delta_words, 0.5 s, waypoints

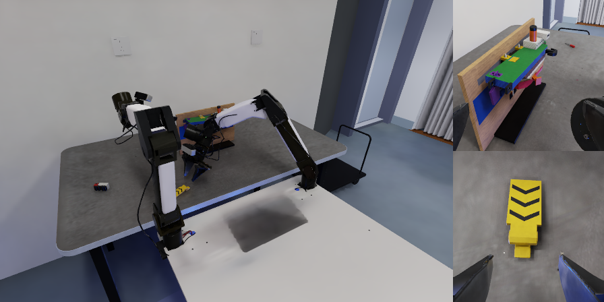R -154 611 859, -39 84 -37, -69 0 72, 48. L -239 378 944, 56 27 79, 82 0 -58, 87. Camera 666, 0 49 87, 100 0 0

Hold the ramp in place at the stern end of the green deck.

R left 8 down 17 near 10 tipnear 1 cw 2 open 1 L right 0 open 1
